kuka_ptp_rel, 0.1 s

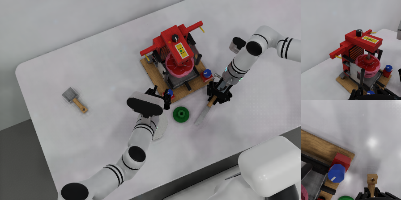R joints 58 93 -147 -52 104 59 -276, 322 -80 47, -16 37 -91, -87 -49 -5, 15. L joints -52 -64 -9 -107 21 22 72, 402 86 171, 54 -54 -64, -70 -71 0, 29. Camera 124 261 1420, 21 -10 -97, -44 -90 0

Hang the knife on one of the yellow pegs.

R: PTP_REL {A1 -1.22, A2 -4.82, A3 -1.15, A4 -7.78, A5 -4.67, A6 -3.88, A7 0.56}
R: GRIP(0.0)
L: GRIP(30.2)
